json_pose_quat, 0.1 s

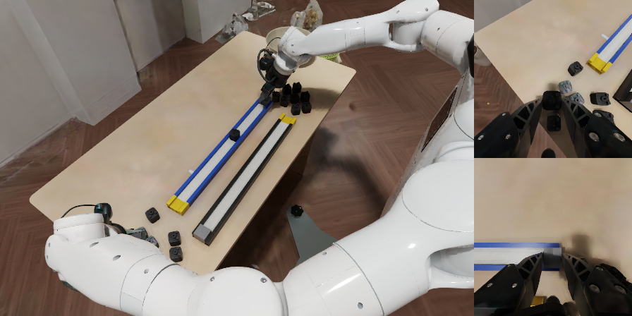R 571 -284 39, 37 3 -93, 7 -100 0, 33. L 531 423 80, 33 -29 -90, -66 -75 0, 31. Camera 117 498 799, 37 -50 -78, -80 -60 0
{"right": {"position": [0.571, -0.284, 0.039], "rotation": [0.006, -0.981, -0.036, -0.188], "gripper": 0.033}, "left": {"position": [0.531, 0.423, 0.080], "rotation": [0.079, 0.911, -0.345, 0.211], "gripper": 0.031}}

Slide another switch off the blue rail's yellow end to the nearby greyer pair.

{"right": {"position": [0.570, -0.284, 0.039], "gripper": 0.019}, "left": {"position": [0.530, 0.435, 0.063], "rotation": [0.077, 0.915, -0.336, 0.209], "gripper": 0.000}}
